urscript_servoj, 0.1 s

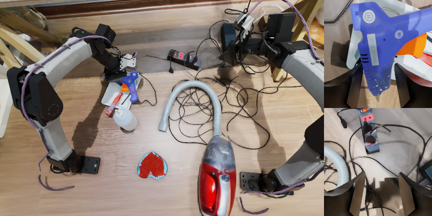R joints 11 117 97 -20 -39 -28, 507 -205 160, 46 73 -51, 85 -53 0, 57. L joints -14 124 103 -62 18 68, 417 271 61, 3 -33 -94, -99 -11 0, 53. Camera 58 -3 720, 31 7 -95, 9 -99 -4
servoj([0.1939, 2.0482, 1.6882, -0.3546, -0.6789, -0.4926]) # right
rq_move(88) # right
servoj([-0.2474, 2.1668, 1.8025, -1.0843, 0.3159, 1.1893]) # left
rq_move(100) # left

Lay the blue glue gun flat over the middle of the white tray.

rq_move(86) # right
servoj([-0.2483, 2.1862, 1.7717, -1.0468, 0.3283, 1.1913]) # left
rq_move(219) # left
